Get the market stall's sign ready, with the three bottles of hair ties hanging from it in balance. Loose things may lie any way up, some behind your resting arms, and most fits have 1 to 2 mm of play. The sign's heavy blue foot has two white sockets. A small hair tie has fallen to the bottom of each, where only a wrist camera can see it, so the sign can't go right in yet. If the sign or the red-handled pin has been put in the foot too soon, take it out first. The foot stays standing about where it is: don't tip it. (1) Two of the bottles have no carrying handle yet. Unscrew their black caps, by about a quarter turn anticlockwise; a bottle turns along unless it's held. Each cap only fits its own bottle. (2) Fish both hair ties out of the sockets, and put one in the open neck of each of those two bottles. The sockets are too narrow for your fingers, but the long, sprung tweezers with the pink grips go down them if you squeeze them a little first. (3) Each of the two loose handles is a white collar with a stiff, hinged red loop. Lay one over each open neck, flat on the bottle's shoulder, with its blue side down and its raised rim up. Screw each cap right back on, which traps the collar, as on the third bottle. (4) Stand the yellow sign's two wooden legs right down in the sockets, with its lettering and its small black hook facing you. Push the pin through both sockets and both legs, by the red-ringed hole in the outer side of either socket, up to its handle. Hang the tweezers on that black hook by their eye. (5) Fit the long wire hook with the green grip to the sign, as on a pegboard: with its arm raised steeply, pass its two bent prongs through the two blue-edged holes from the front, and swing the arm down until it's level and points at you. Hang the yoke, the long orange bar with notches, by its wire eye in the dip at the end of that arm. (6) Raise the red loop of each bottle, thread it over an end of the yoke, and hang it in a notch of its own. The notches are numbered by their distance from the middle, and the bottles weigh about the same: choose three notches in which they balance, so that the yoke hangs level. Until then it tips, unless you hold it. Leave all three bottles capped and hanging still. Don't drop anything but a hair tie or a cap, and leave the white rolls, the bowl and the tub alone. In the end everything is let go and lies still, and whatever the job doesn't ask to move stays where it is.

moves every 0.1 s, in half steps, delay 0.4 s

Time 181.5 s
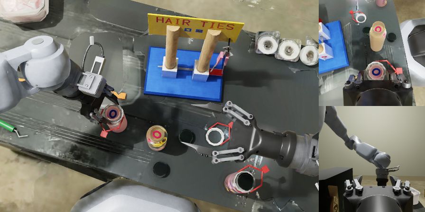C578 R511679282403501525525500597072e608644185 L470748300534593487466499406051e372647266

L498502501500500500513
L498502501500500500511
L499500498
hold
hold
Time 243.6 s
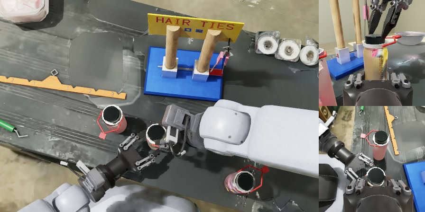C578 R497745288458590512526500597042e596621256 L501767290574526561564499423052e401679204

R502500499502530499490
R500500500500532500490
R500500500500532500490e496518495
R500500500500530500490e494514500
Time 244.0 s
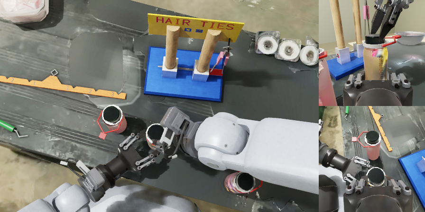C578 R497745288462590521548500587042e598626252 L501767290574526561564499423052e401679204

R500500500500530500490
R500500500500526500490
R500500500500522500490
R500500500500522500490
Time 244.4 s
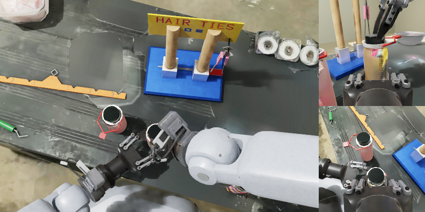C578 R498745288468590529567500574042e597630250 L501767290574526561564499423052e401679204

R500500500500522500490
R500500500500522500490e492516500
R500500500500522500490e490516501
R501500502500522500490
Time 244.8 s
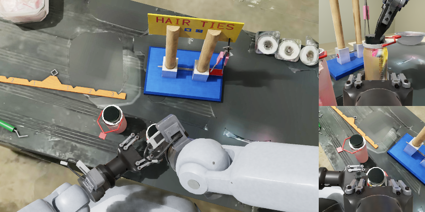C578 R498745288473590534578500562042e597634248 L501767290574526561564499423052e401679204

R501500502500522500490
R501500502500522500490
R501500502501524502490
R500500500500500500490
